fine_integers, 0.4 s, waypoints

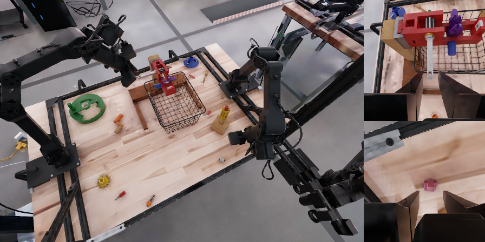R -286 -299 55, 25 -8 -97, 27 96 -1, 30. L 107 29 262, 9 -57 -82, -99 4 -13, 19. Camera -445 102 774, 44 -23 -87, -46 -89 1
-28610,-29894,5492,3855,28554,-611,2989,10697,2856,26170,18386,-19863,7121,1887

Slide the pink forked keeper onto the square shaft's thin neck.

-27816,-30149,2312,4289,28188,-302,3056,10698,2870,26194,18386,-19860,7130,1897
